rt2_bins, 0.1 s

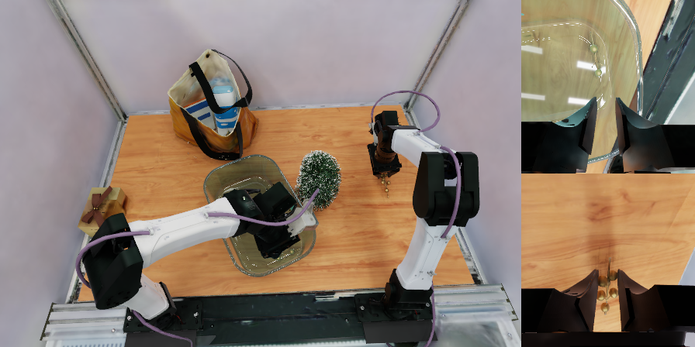R 404 -375 34, 29 -25 -92, -3 -97 26, 26. L 136 3 99, -2 -44 -90, -95 -26 15, 25. Camera -129 38 872, 55 0 -83, -4 -100 -2

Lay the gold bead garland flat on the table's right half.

0 128 128 127 128 128 128 255 128 128 128 128 128 128 186
